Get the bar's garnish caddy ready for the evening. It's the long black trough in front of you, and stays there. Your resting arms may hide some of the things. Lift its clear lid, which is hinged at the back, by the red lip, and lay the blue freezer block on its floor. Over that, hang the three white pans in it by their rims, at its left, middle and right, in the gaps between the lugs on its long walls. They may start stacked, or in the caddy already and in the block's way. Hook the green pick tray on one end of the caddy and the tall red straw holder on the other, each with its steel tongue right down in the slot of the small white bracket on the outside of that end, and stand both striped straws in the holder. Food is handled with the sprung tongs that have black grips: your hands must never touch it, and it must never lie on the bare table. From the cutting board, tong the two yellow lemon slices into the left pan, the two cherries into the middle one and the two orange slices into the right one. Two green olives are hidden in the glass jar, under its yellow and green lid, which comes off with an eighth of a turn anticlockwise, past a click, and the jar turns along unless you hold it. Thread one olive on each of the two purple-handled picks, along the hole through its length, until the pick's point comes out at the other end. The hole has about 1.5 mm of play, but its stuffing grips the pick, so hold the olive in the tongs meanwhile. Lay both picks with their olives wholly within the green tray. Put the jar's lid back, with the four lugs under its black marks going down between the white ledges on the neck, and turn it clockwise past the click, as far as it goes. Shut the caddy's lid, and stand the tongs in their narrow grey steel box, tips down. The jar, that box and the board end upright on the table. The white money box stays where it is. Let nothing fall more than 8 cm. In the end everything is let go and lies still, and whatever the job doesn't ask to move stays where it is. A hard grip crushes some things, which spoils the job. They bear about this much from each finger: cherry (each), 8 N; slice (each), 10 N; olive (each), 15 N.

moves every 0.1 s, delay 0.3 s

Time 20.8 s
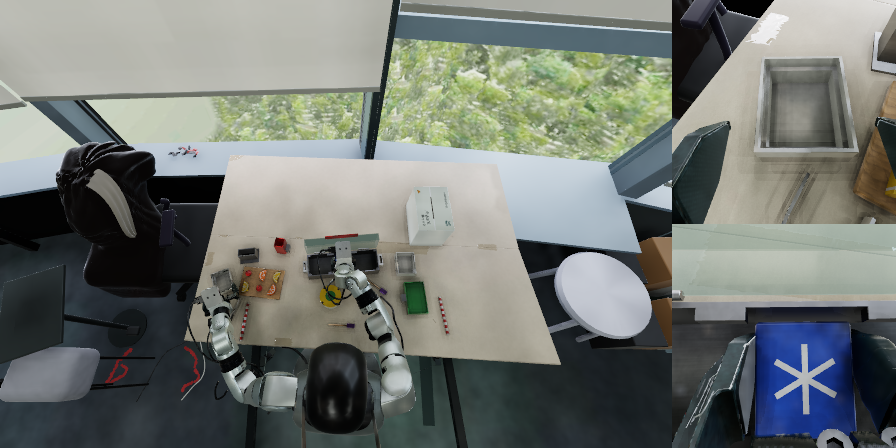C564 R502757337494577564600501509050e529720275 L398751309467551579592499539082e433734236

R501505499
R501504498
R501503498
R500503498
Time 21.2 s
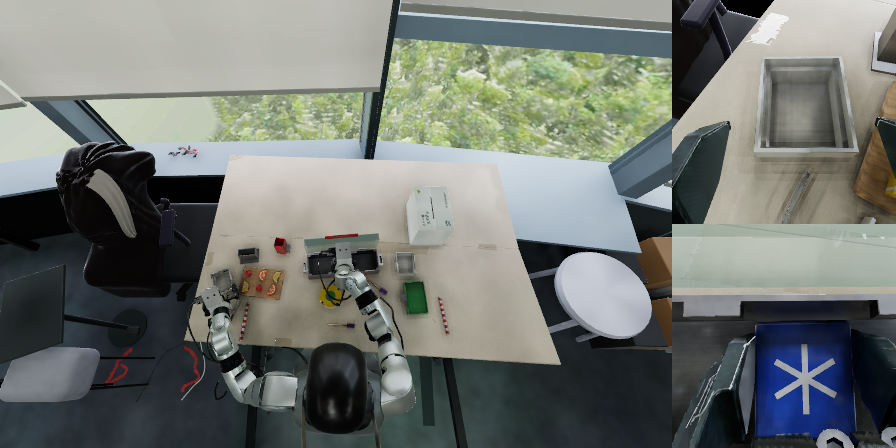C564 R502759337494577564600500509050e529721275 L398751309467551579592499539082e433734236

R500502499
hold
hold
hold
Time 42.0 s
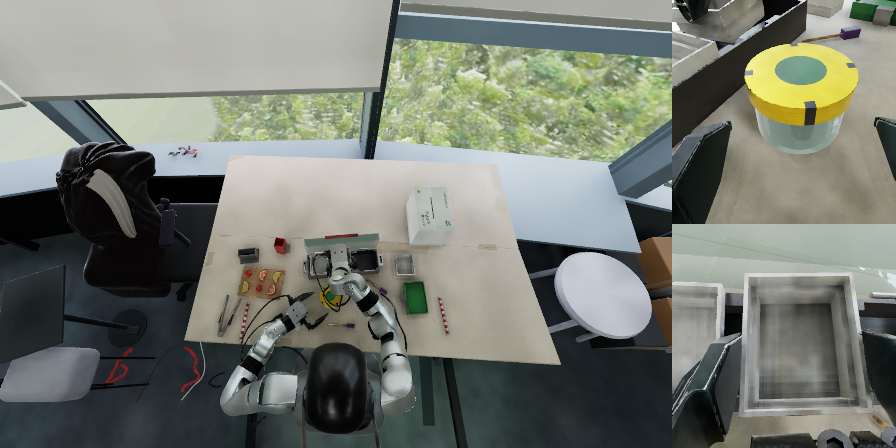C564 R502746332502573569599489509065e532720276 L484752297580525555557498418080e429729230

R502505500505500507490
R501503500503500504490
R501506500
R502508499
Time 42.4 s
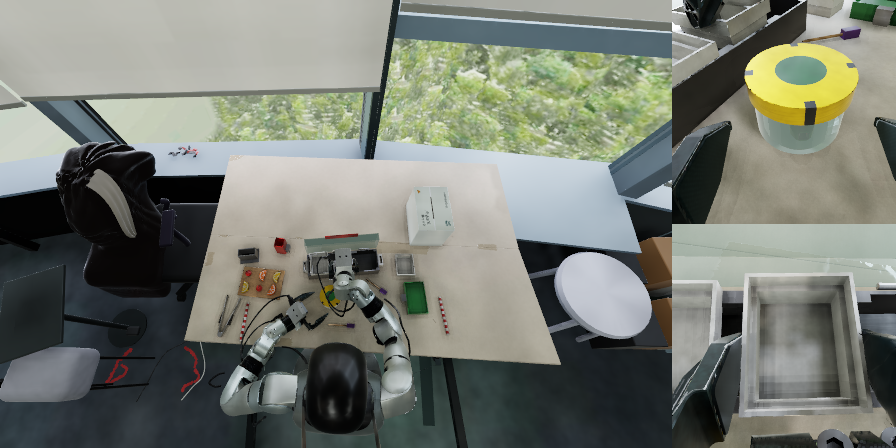C564 R502748332495568573600498508065e535724273 L484752297580525555557498418080e429729230

R502507499
R502505499
R502503500
R502503500
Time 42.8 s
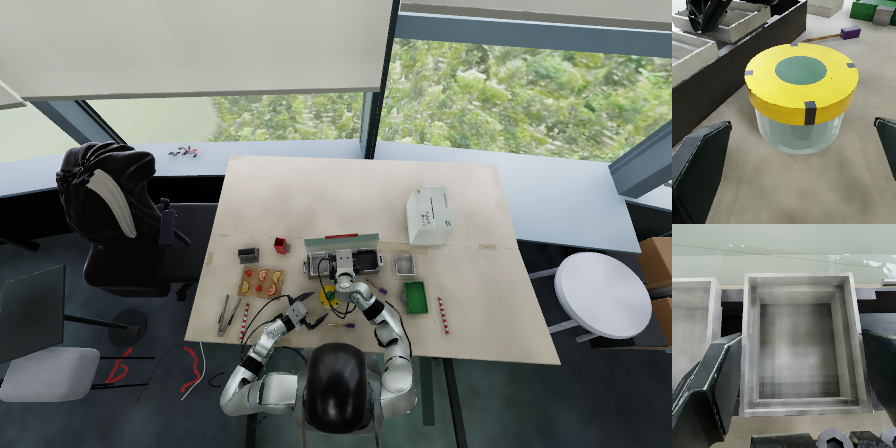C564 R502750332494566575600500508065e536726271 L484752297580525555557498418080e429729230

R502502500
R502502499
R502502499
hold
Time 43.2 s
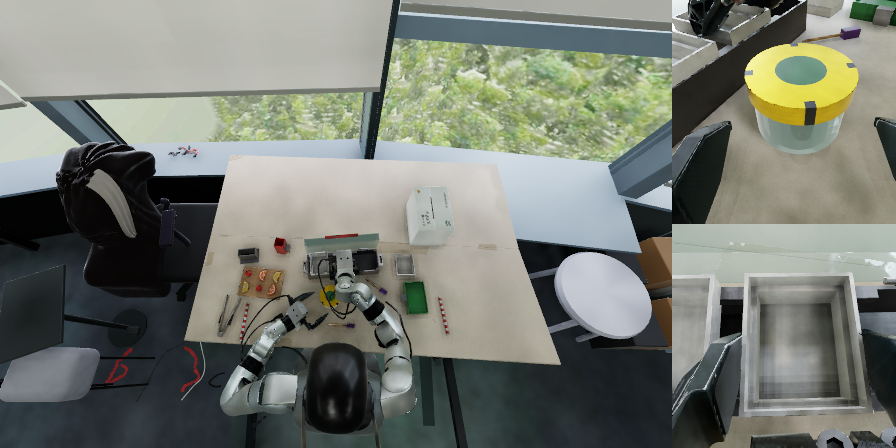C564 R502750332494566575600500508065e537726271 L484752297580525555557498418080e429729230

hold
R501501500500500500514
R500501500500500500509
R500500500500500500505
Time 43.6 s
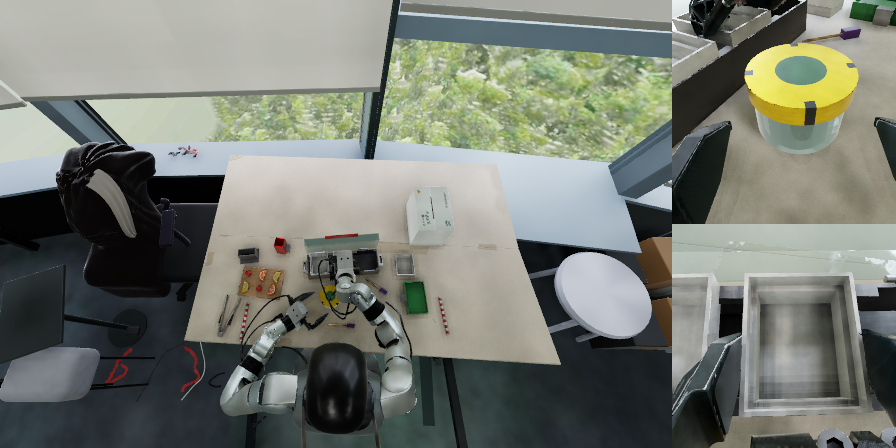C564 R502751332493566575600501508065e537726271 L484752297580525555557498418080e429729230

hold
hold
hold
R500492494
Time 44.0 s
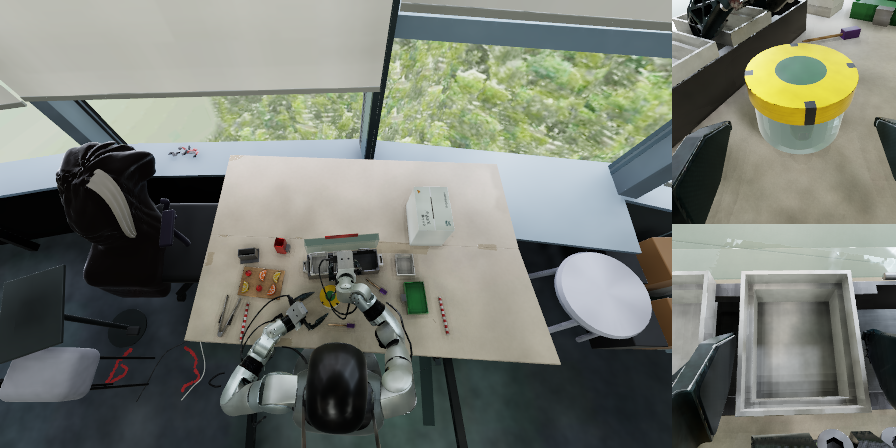C564 R503751332494566575600500508074e537726271 L484752297580525555557498418080e429729230

R500485489
R500481484
R500481483
R508482484501499501508
R516483485504500501508
R527490490504500501505
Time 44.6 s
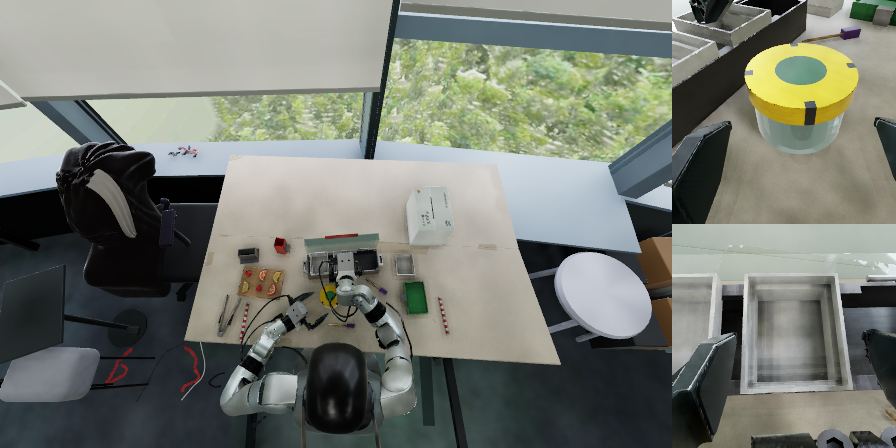C564 R504746329495565576600499507074e538727270 L484752297580525555557498418080e429729230

R534495495504501501500
R534499499503500502500
R532501499499499502500
R535503500496500502500
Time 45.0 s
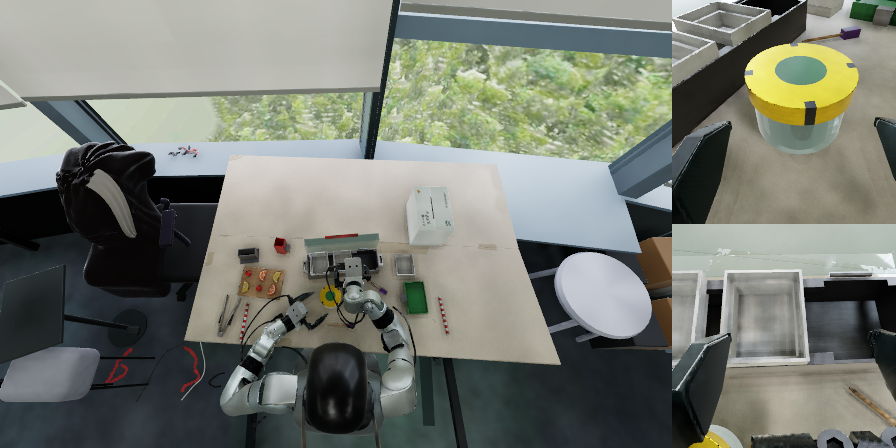C564 R511742324496562578600499506081e543729267 L484752297580525555557498418080e429729230

R534505499494500502500
R535507499494500502500
R536507500493500501500
R536508500493501501500
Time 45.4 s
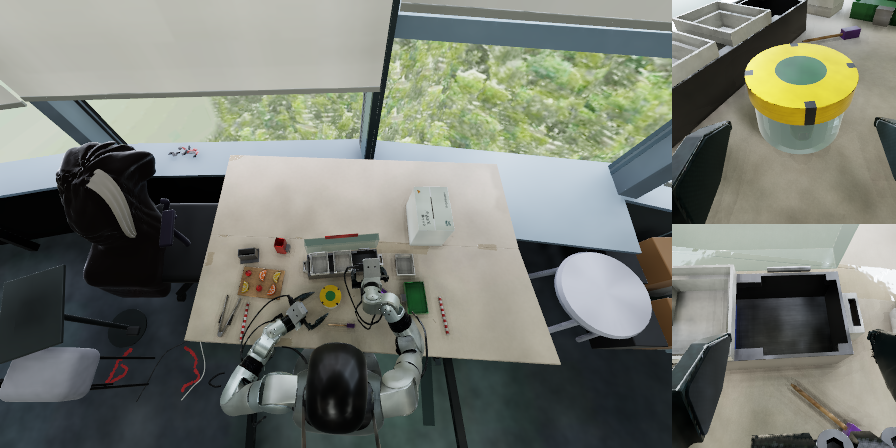C564 R525742324497563578600499505081e553728263 L484752297580525555557498418080e429729230

R536509500495501502500
R537510500498502502500
R537507501
R526503502
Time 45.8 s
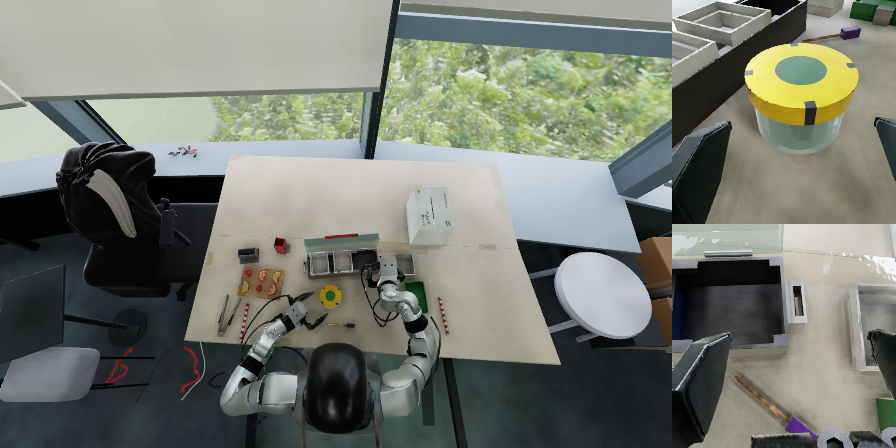C564 R537745324497568573600500505081e560725260 L484752297580525555557498418080e429729230

R521502503502502500500
R521504502502502500500
R523504502502503500500
R520503502502503500500
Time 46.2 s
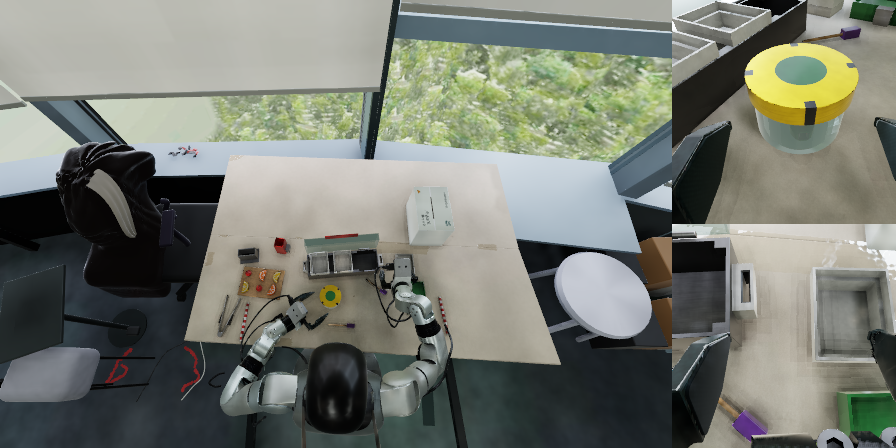C564 R547747323496569572600501504081e566723255 L484752297580525555557498418080e429729230

R517501502502503500500
R515501502502502500500
R514501501
R514501501502502499500
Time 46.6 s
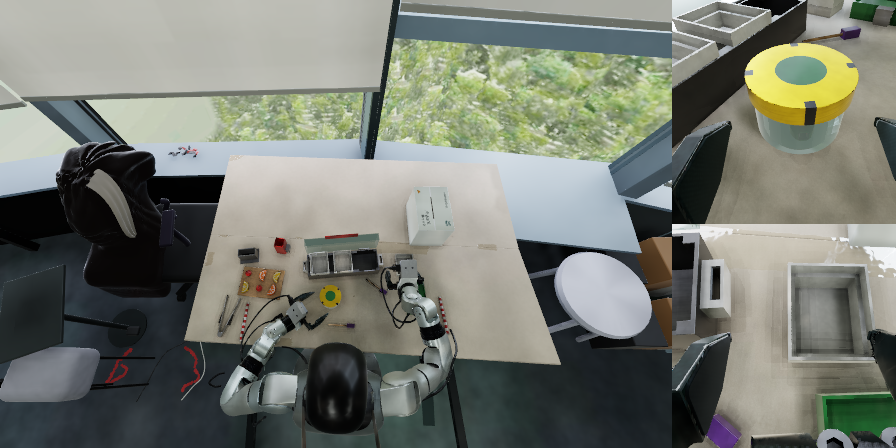C564 R552749323497568574600501503081e568722253 L484752297580525555557498418080e429729230

R514501501502502499500
R513501501502502499500
R510501501
R508500500
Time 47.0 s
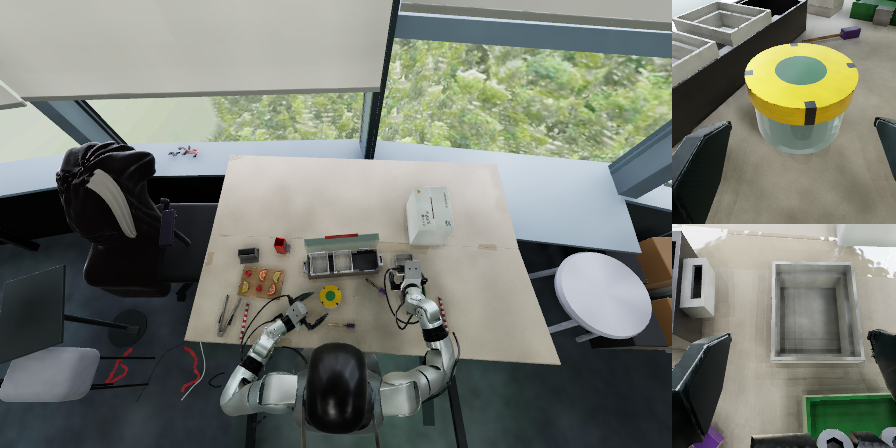C564 R555750323497566575600501503081e569722251 L484752297580525555557498418080e429729230

R507500500
R506499500
R506499500
R506500500
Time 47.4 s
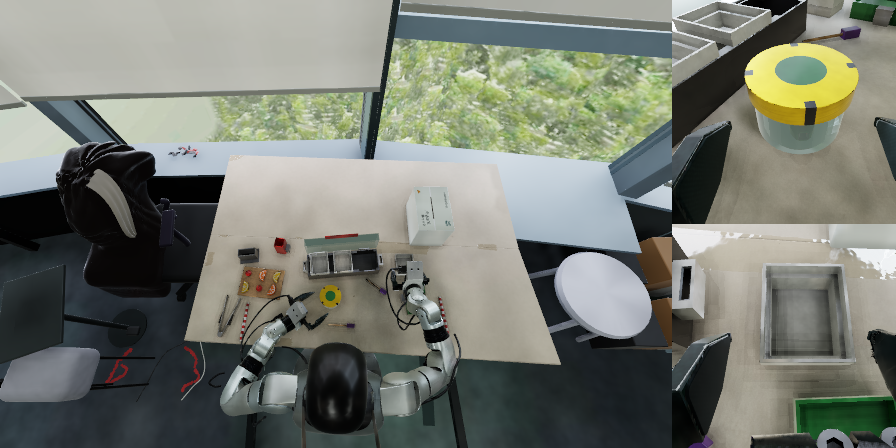C564 R556750324498565576600500503081e570722250 L484752297580525555557498418080e429729230

R505500500
R504499500
R502499500
hold
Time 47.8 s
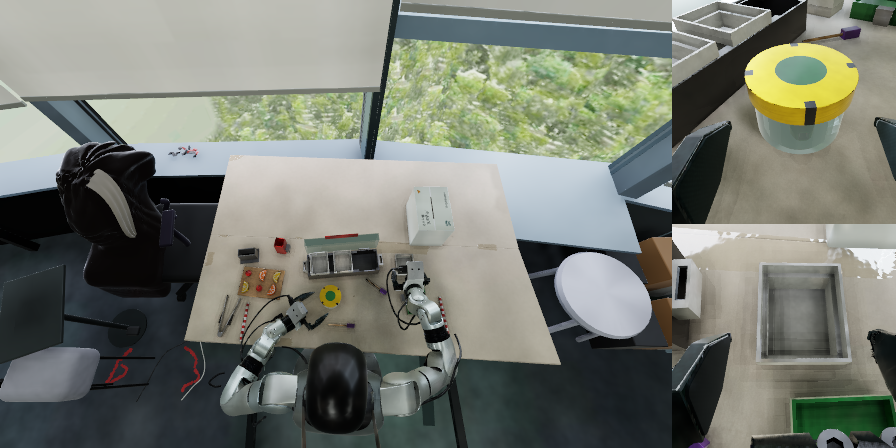C564 R557750324498565576600500502081e570722250 L484752297580525555557498418080e429729230

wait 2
R500505506
R500510512
R500513516
R498515515
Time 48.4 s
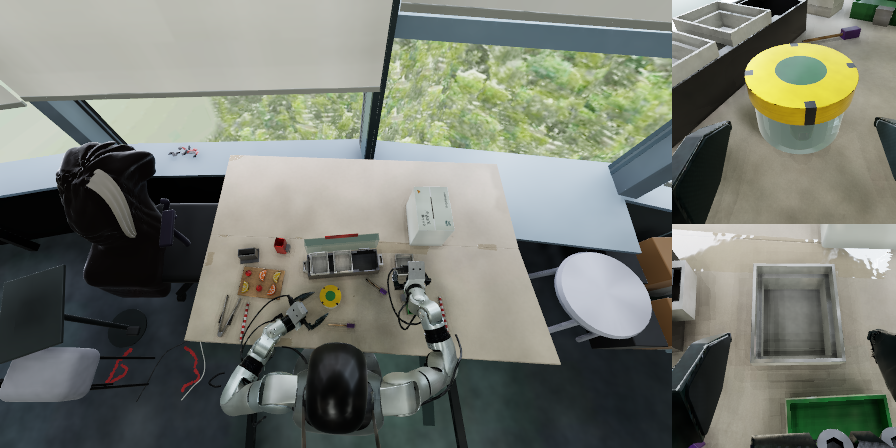C564 R558750324499565576600500501081e570722250 L484752297580525555557498418080e429729230

R499513513
R498511511
R498507508
R497505506
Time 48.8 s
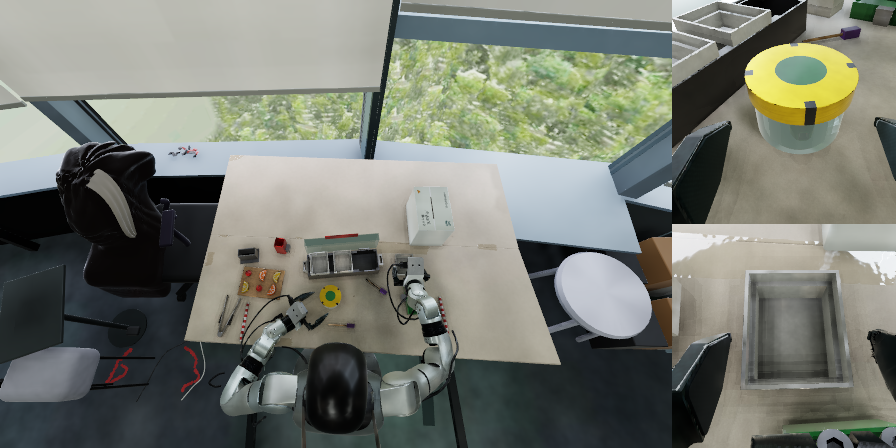C564 R559754328499565576600500501081e568722253 L484752297580525555557498418080e429729230

R497502504
R496500503
R496499503500499501476
R495499503500499501476
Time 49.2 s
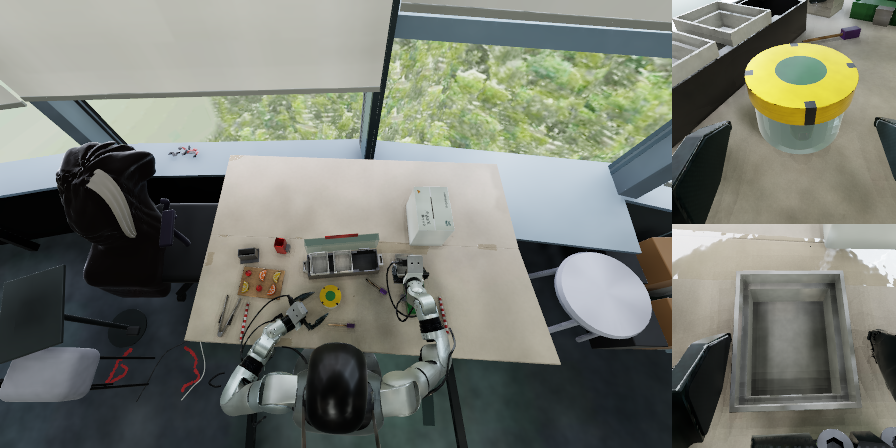C564 R559757331500566575600500500081e567722255 L484752297580525555557498418080e429729230

R495499502500499500486
R495500501500499500492
R496500501500499500492
R497500501500499500492
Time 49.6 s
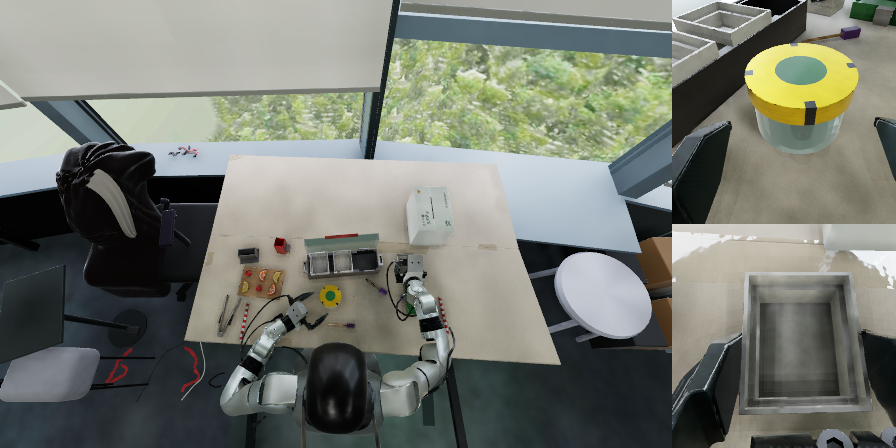C564 R559757331500566575600500500065e567722256 L484752297580525555557498418080e429729230

R498485500
R500470500
R500473500
R501485500
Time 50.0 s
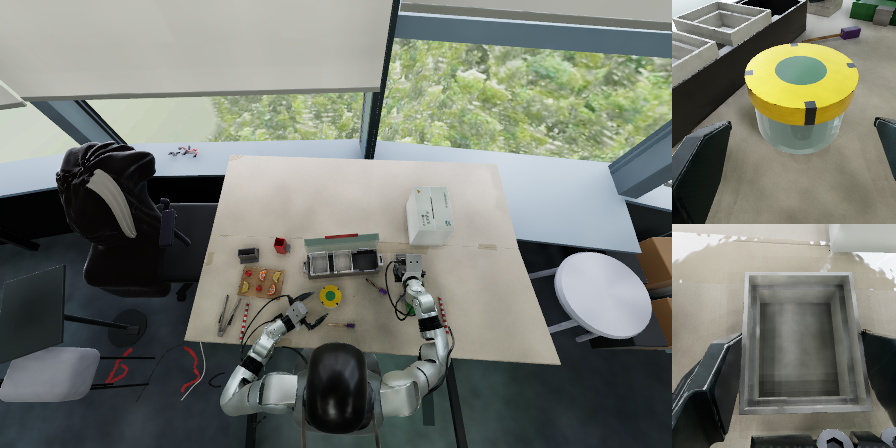C564 R558757331499566575600500501065e566722256 L484752297580525555557498418080e429729230

R500480494
R500464489500500501490
R491459481498498501490
R482462476496497501490
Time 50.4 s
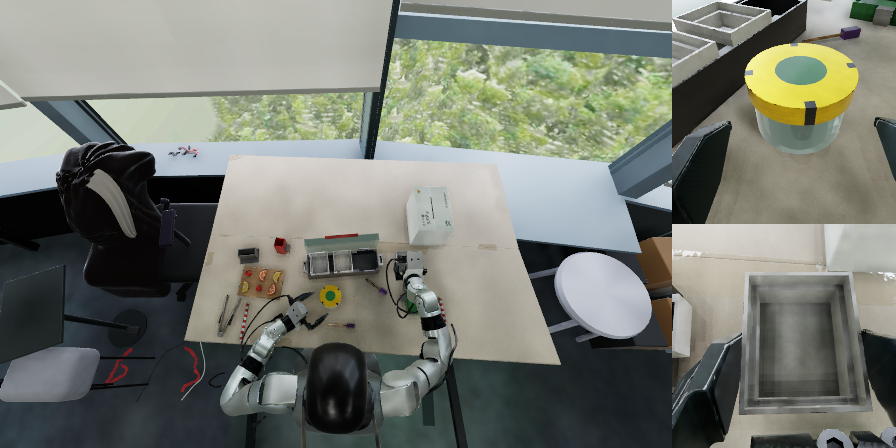C564 R558750331499566575600499502065e567720257 L484752297580525555557498418080e429729230

R471483481495496499490
R464501488494496497490
R464513493494497495490
R464511499495497495490
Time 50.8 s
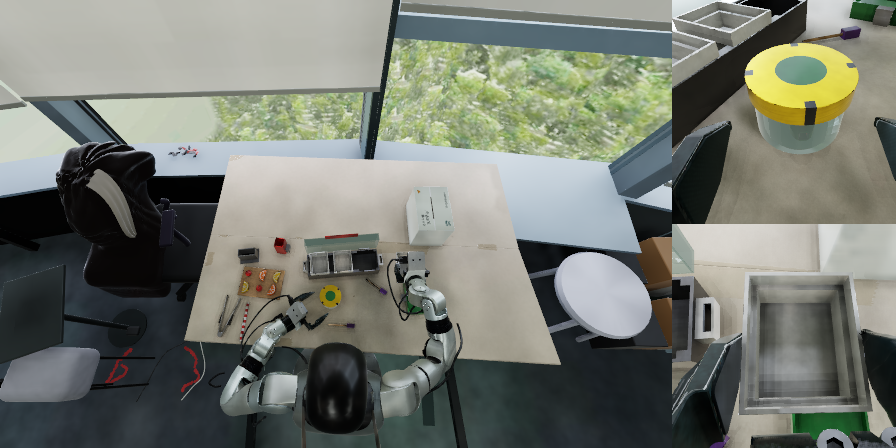C564 R555738325499568573600498503065e568718258 L484752297580525555557498418080e429729230

R462508504496497495490
R465506506496498496490
R471504508497500496490
R477500510499500497490
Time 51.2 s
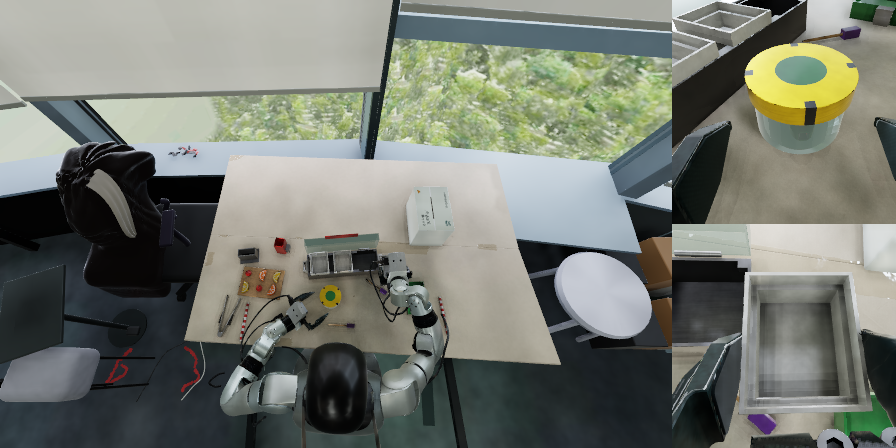C564 R541740325499572569599494508065e562720264 L484752297580525555557498418080e429729230

R481498510
R487498509
R489498508501501498490
R493499506
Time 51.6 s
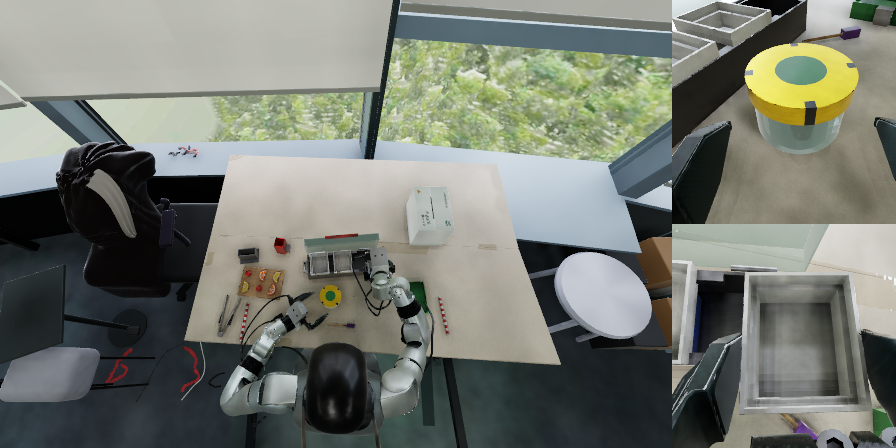C564 R530740328500573568599491511065e554719270 L484752297580525555557498418080e429729230

R495502505
R495504505
R494504505
R495504505
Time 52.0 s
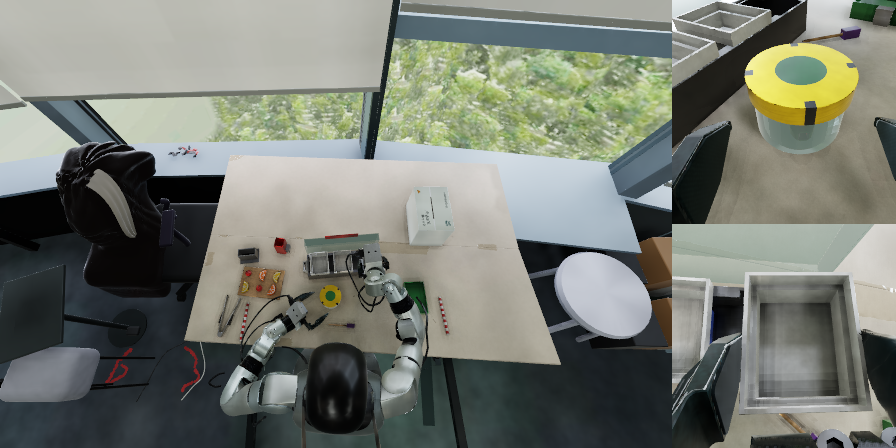C564 R527740331502573569599488510065e551718273 L484752297580525555557498418080e429729230

R495504505
R495503505
R497502503
R498500502
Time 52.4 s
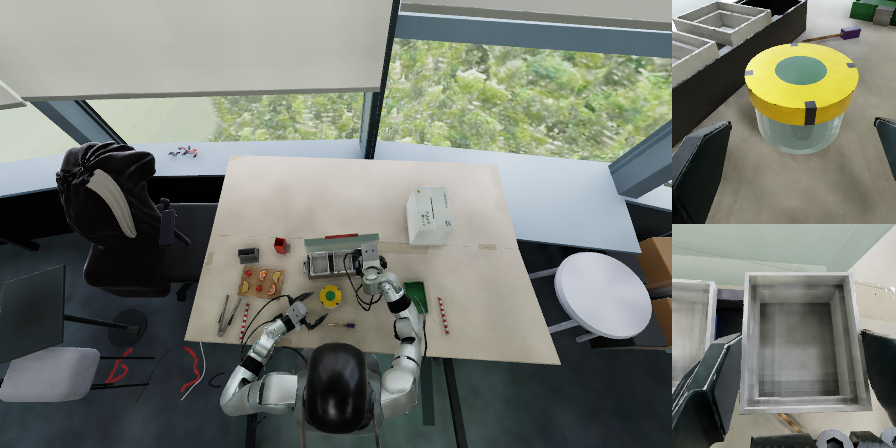C564 R525742332502573568599488510065e549719273 L484752297580525555557498418080e429729230

R499499501
hold
R499499501
R498499501
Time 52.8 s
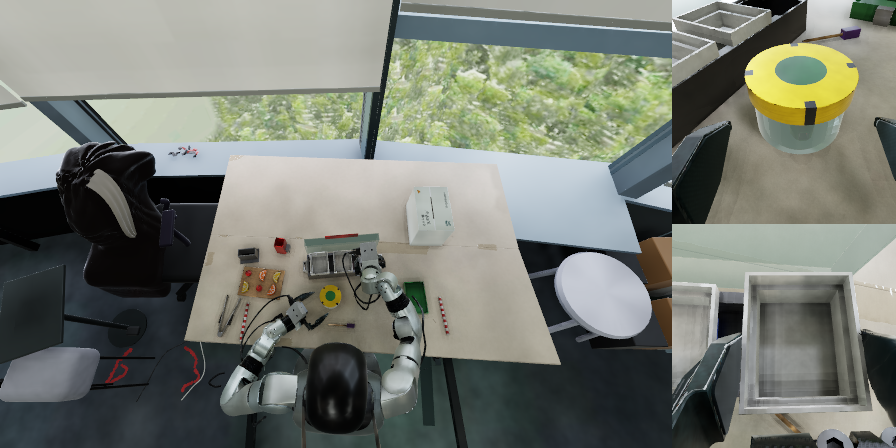C564 R524742333502573568599488510065e549719274 L484752297580525555557498418080e429729230

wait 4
R500503499
R499506499500500499490
R499509499
R499511500
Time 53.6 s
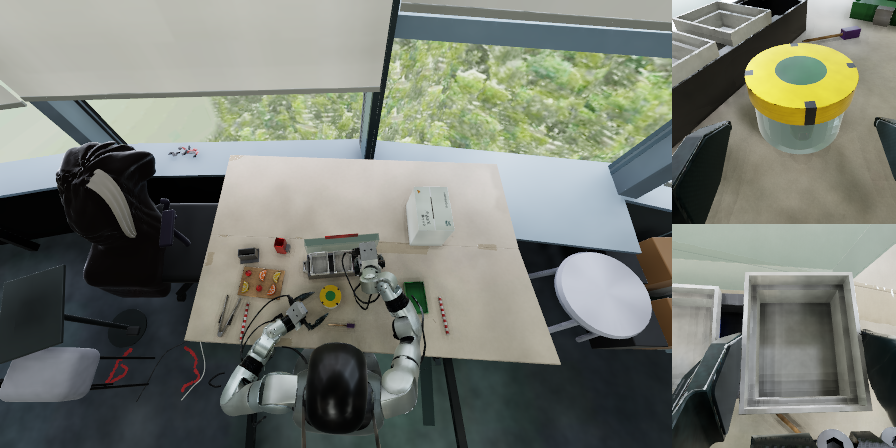C564 R524742333502573569599488510065e548719274 L484752297580525555557498418080e429729230

R499509500
R498507501
R497505501
R497504502
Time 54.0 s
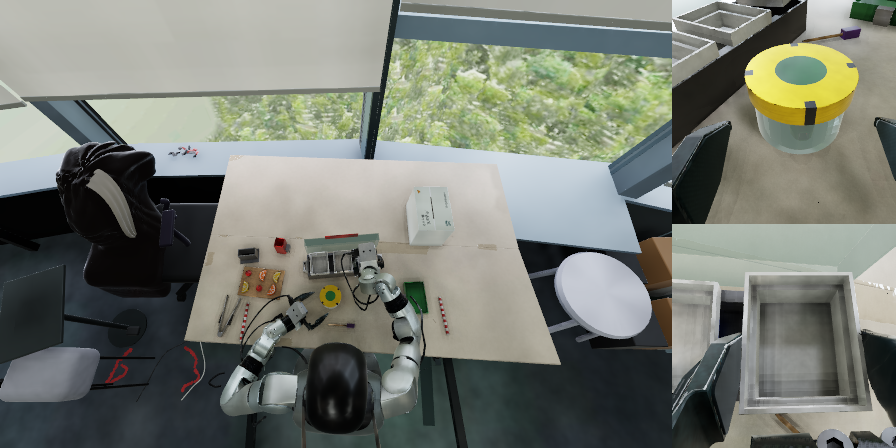C564 R524744333502572569599487510065e548719273 L484752297580525555557498418080e429729230

R497501502
R498500502501500501490
R500502501503500504490
R501503500505500507490
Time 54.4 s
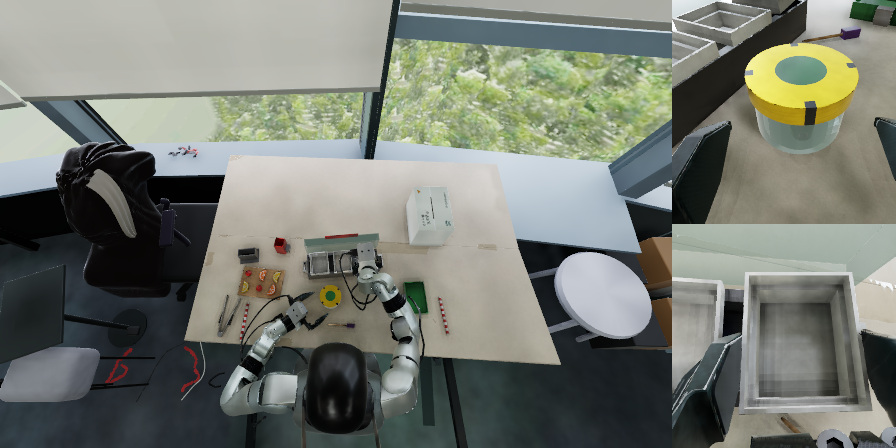C564 R523746334503573569599487510065e547720273 L484752297580525555557498418080e429729230

R501505498506500510490
R502505498507500511490
R500503499505500508490
R499503500503499504490
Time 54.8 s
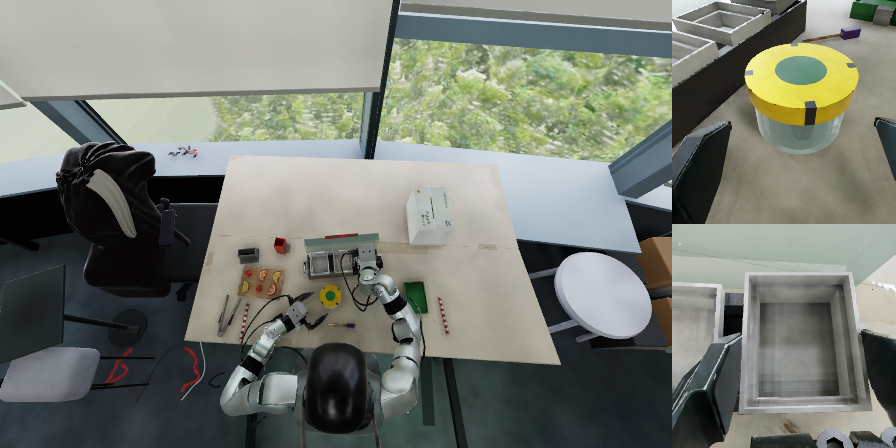C564 R523747334500570571599492509065e549721272 L484752297580525555557498418080e429729230

R500506500
R500508499
R500508498
R500506498
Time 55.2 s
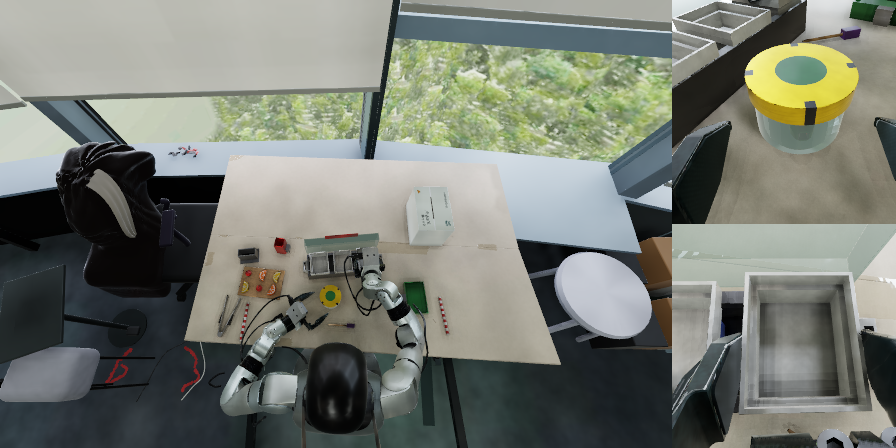C564 R523749334495566575600498508065e551724269 L484752297580525555557498418080e429729230

R500504498
R500503499
R500503498
R500502499
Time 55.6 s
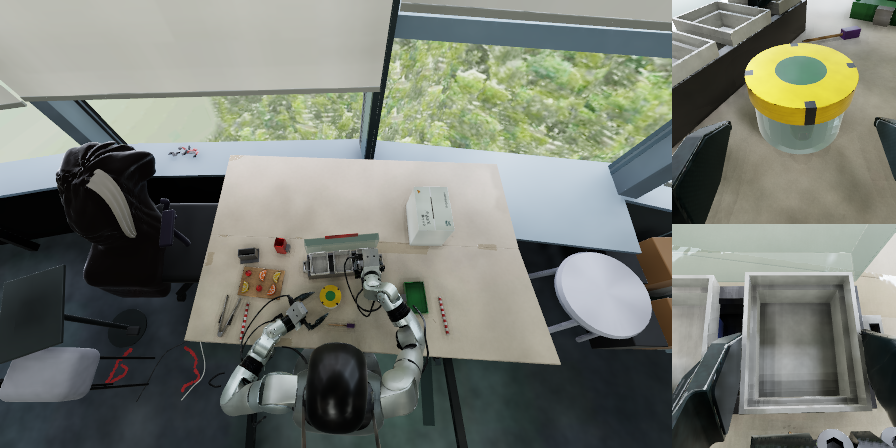C564 R523750334495566575600499508065e551725268 L484752297580525555557498418080e429729230

hold
hold
hold
R500501499500500500514
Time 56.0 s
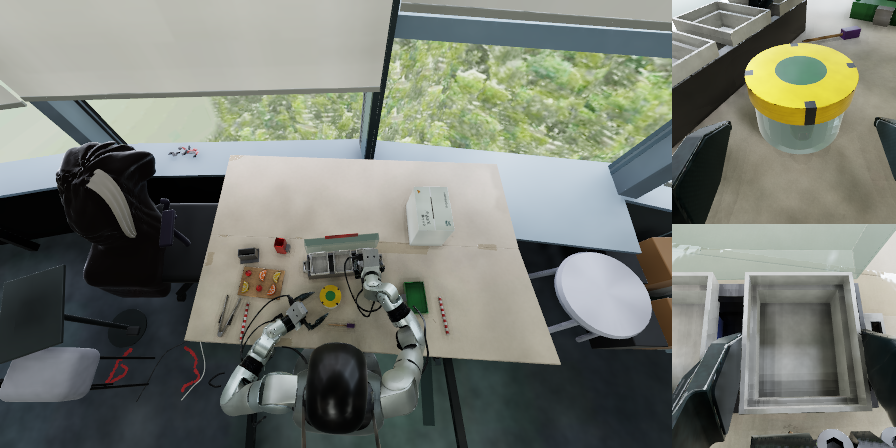C564 R523750334494566575600499508065e552725268 L484752297580525555557498418080e429729230

R500500499500500500509
R501500500500501500505
hold
hold
hold
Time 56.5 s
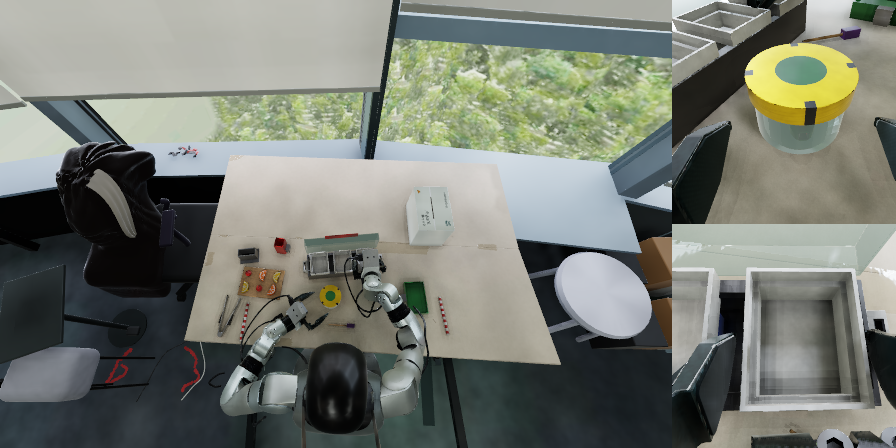C564 R523751333494566575600499509074e552725267 L484752297580525555557498418080e429729230

R501492495
R501485489
R499480484
R501480483
R512480481503497500508
R521481478506495499508
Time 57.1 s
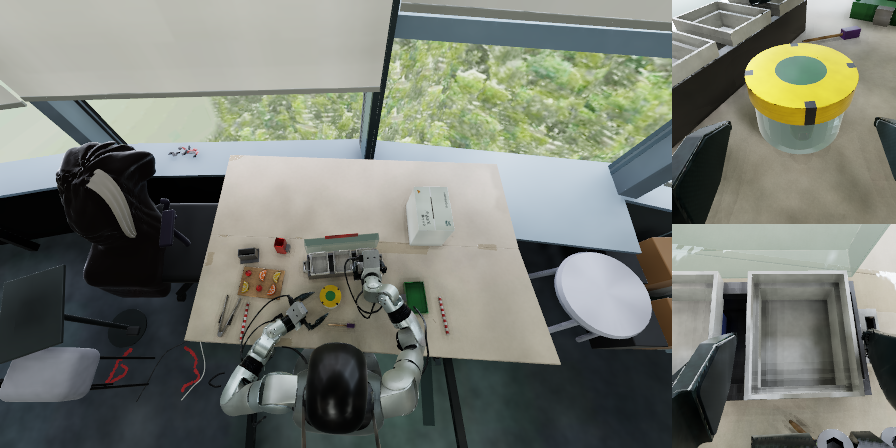C564 R523748331495566575600499508074e552725267 L484752297580525555557498418081e429729230

R530486479509493498505
R530491482510491499500
R533493485511491499500
R532495483510494499500
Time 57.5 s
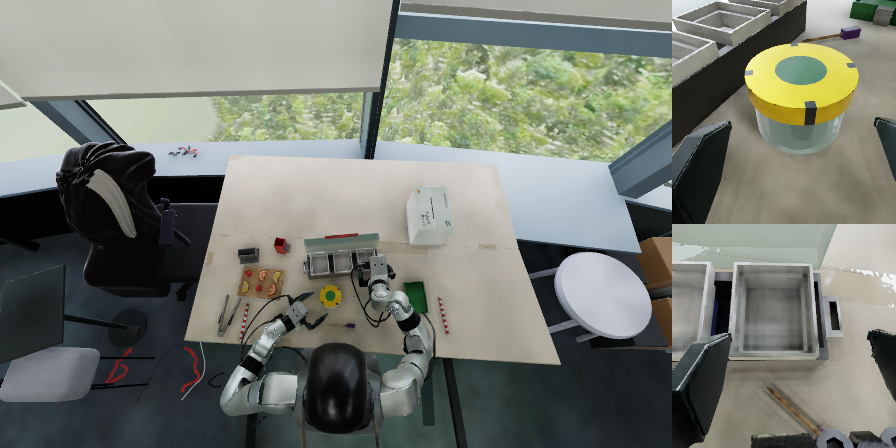C564 R529742324494563577599498510081e558725261 L484752297580525555557498418081e429729230

R530498480509497500500
R529501479508498501500
R519496488507499500500
R519496488506499500500
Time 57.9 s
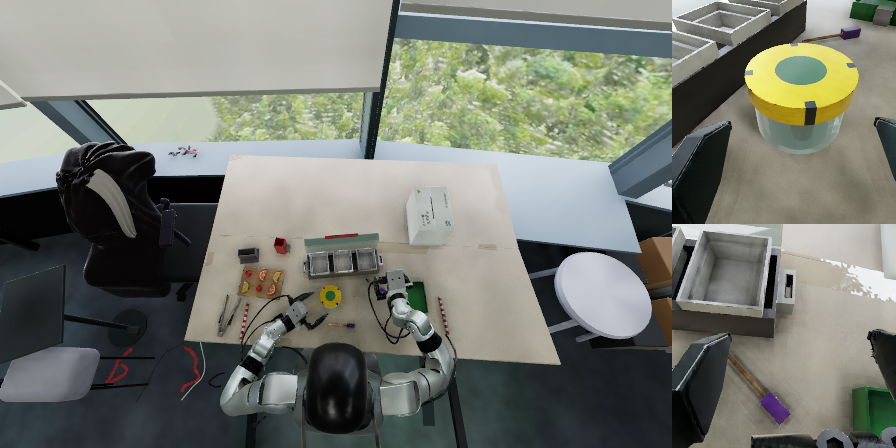C564 R541743316488557581598495518081e569724247 L484752297580525555557498418081e429729230

R522502482504500500500
R530508475
R520500485504500499500
R520500485502501499500
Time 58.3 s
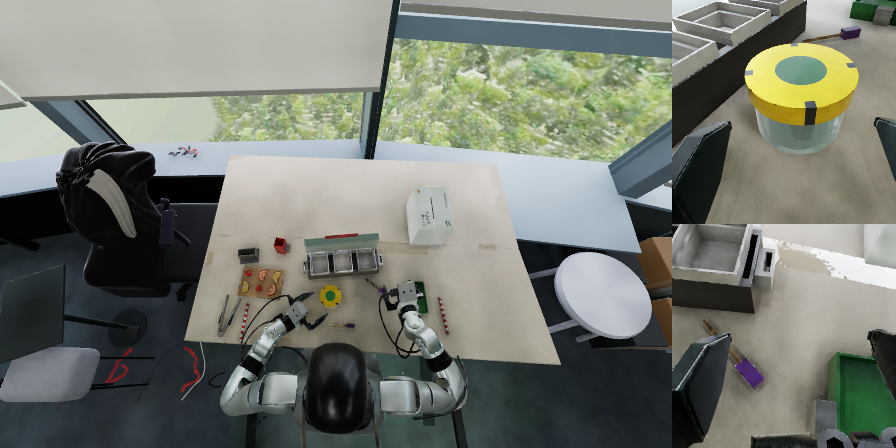C564 R548745309486553584598496519081e573721233 L484752297580525555557498418081e429729230

R521504480500503500500
R524508475498504500500
R517503484500503500500
R514502487500504500500
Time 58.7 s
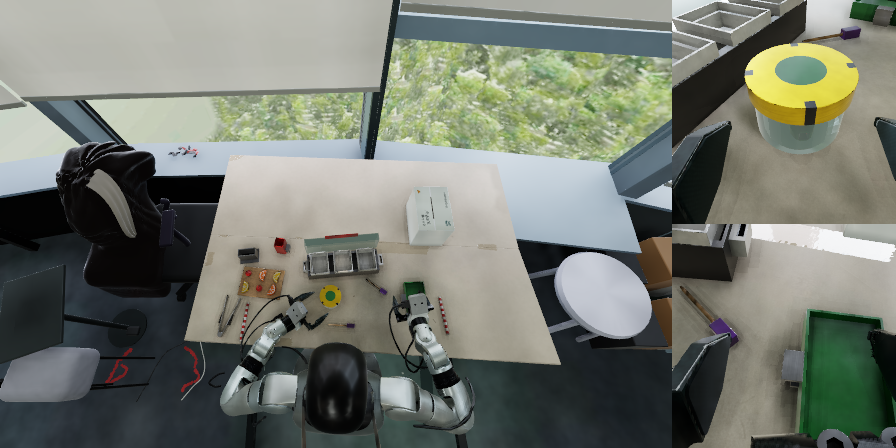C564 R556748301487552584599497517081e573718221 L484752297580525555557498418081e429729230

R513505486498504500500
R513506485497505500500
R510505487497504500500
R508504489497503500500
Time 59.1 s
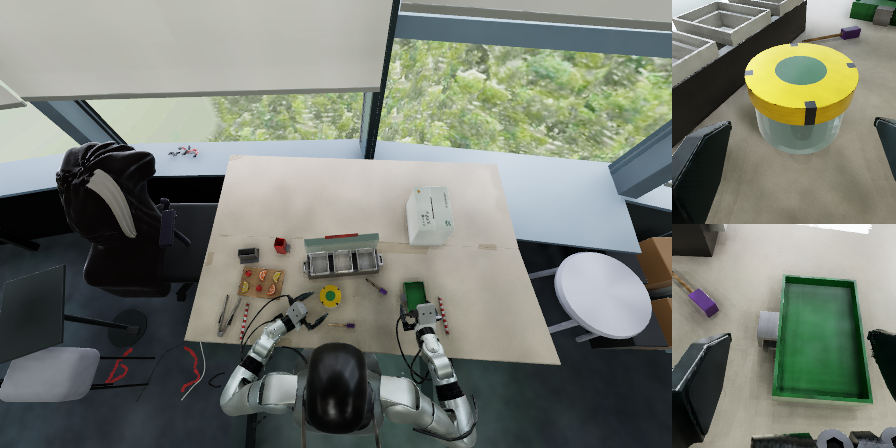C564 R561749295490553584599499512081e572716214 L484752297580525555557498418081e429729230

R507504490497503500500
R506505490497502500500
R506505490497502501500
R506505490497502501500
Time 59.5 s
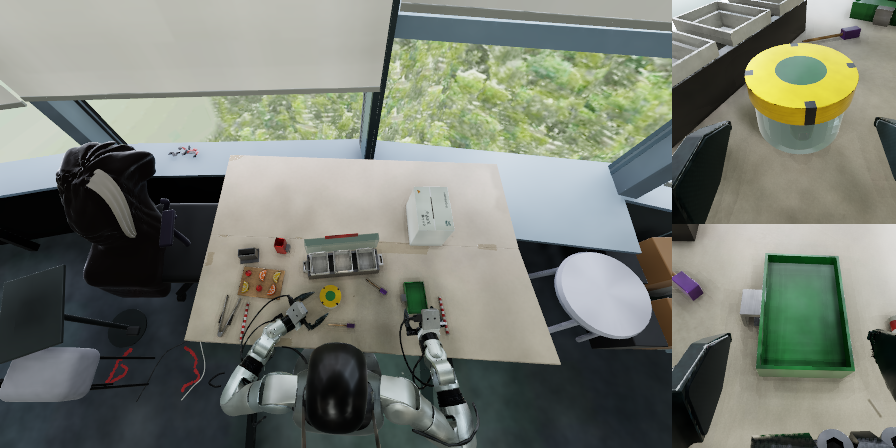C564 R564750291494555583600499508081e571714211 L484752297580525555557498418081e429729230

R506505491498503501500
R504504493498502501500
R503503495
R503503496
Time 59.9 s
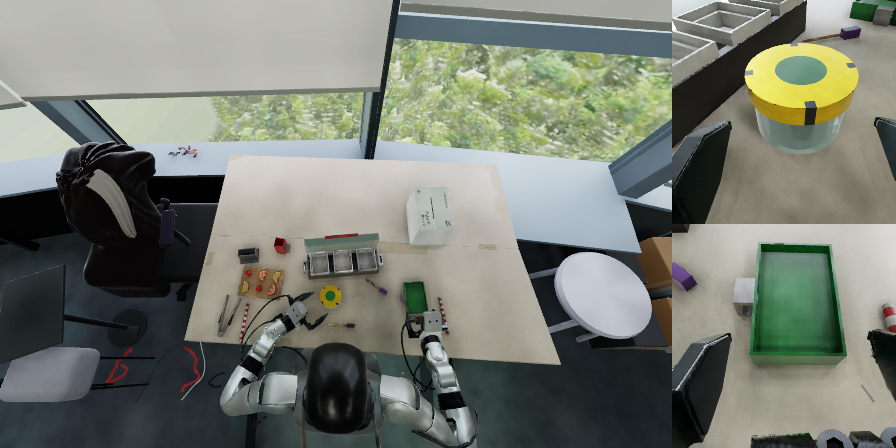C564 R566751289495556582600500506081e570714209 L484752297580525555557498418081e429729230

R503504495
R503504495
R502502497
hold
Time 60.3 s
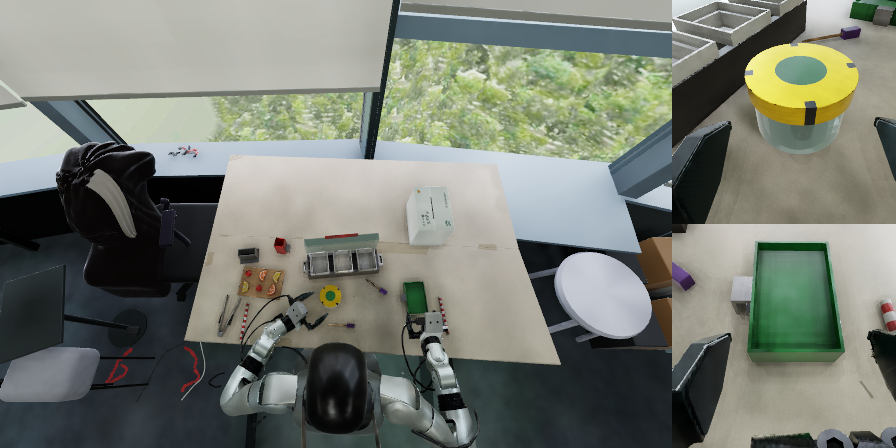C564 R566751288495556582600500505081e570714208 L484752297580525555557498418081e429729230

hold
hold
hold
hold
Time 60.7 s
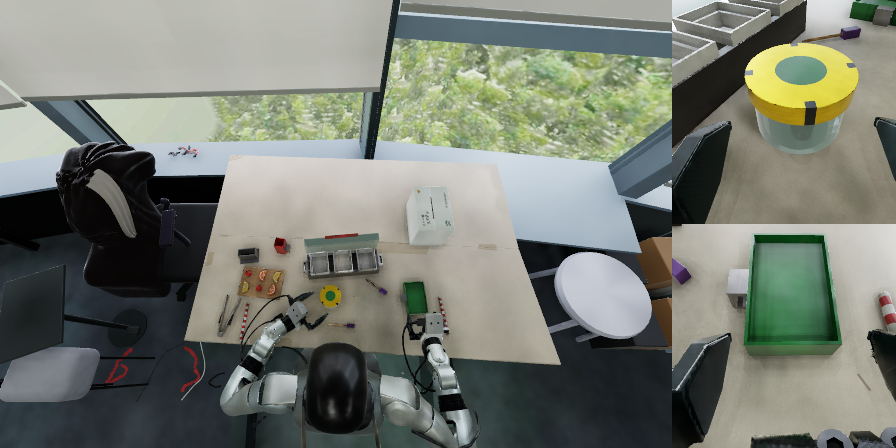C564 R566752288496558582600501505081e570714208 L484752297580525555557498418081e429729230

R498507505
R496514511500501500500
R496518514
R498518513
R500516511
R500513509
R500509506
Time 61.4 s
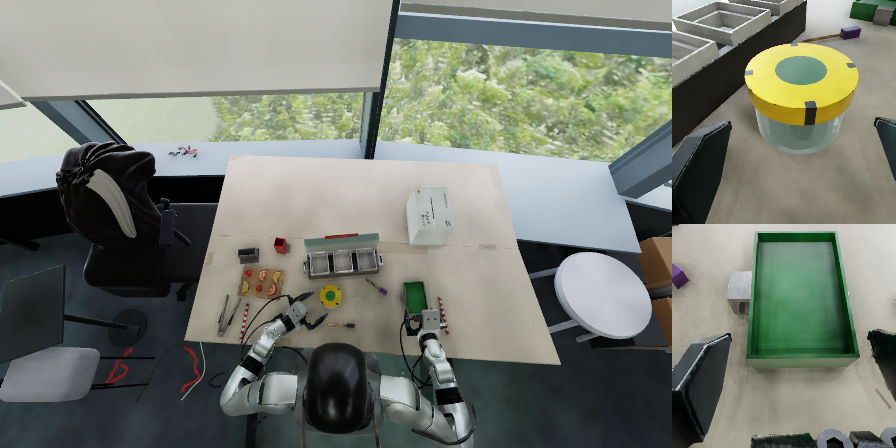C564 R565756291495557582600502505081e570717212 L484752297580525555557498418081e429729230

R499506505
R499503503
R499502502
R500500502500500499476
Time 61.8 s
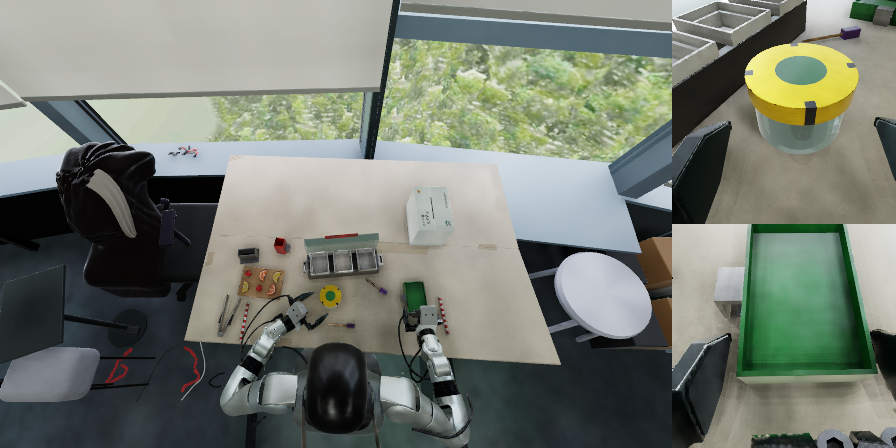C564 R565760294495558581600502504081e570720215 L484752297580525555557498418081e429729230

R500500502500500499476
R499500502500500499486
R499500501500500499489
R499500501500500499489
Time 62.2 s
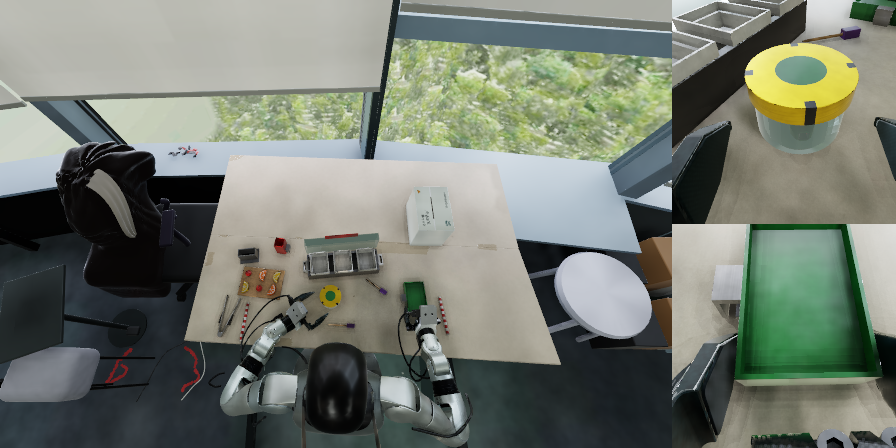C564 R565760295495559581600502504070e570720216 L484752297580525555557498418081e429729230

R499500500500500499489
R499487500
R499475500
R499477501
